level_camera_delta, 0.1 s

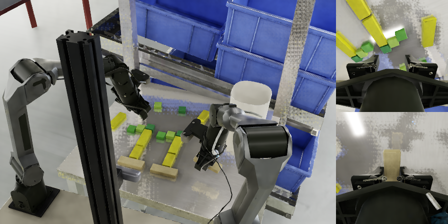R 115 815 793, -10 97 21, -57 12 -81, 28. L -112 789 1003, 21 94 26, -74 -2 67, 54. Camera 887, 0 62 78, 100 1 0

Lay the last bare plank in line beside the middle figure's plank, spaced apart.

R477514485498469499487 L484493519506471492501
